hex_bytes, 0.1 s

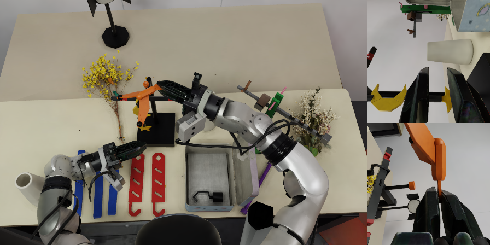R -50 549 368, -91 -4 42, 7 -100 6, 3. L -111 753 318, 94 0 33, 0 100 -1, 17. Camera 864, 0 89 46, 100 1 0

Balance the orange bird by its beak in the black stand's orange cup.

7CB8178107EE79E7E9FFF800800800800800800CD7
